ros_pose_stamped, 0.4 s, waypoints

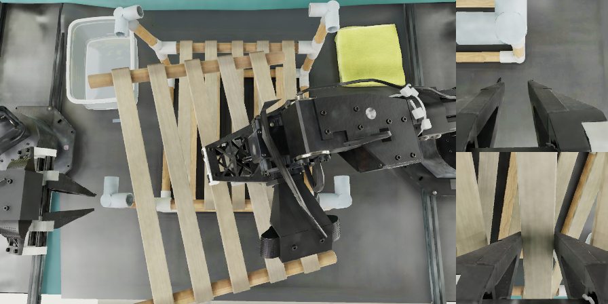R -76 -22 305, 2 19 -98, -23 96 18, 23. L -132 240 241, 0 -65 -76, -100 0 -1, 18. Camera -163 -1 811, 20 2 -98, 1 -100 -2
right_pose: {position: {x: -0.0763, y: -0.0220, z: 0.3052}, orientation: {x: -0.115, y: 0.989, z: 0.095, w: 0.022}}
right_gripper: {position: 0.0230}
left_pose: {position: {x: -0.1317, y: 0.2402, z: 0.2408}, orientation: {x: 0.661, y: -0.666, z: 0.247, w: 0.242}}
left_gripper: {position: 0.0176}

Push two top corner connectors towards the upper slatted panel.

right_pose: {position: {x: -0.0126, y: -0.0116, z: 0.3023}, orientation: {x: -0.035, y: 0.995, z: 0.096, w: 0.008}}
right_gripper: {position: 0.0000}
left_pose: {position: {x: -0.1318, y: 0.2401, z: 0.2409}, orientation: {x: 0.661, y: -0.666, z: 0.247, w: 0.243}}
left_gripper: {position: 0.0170}
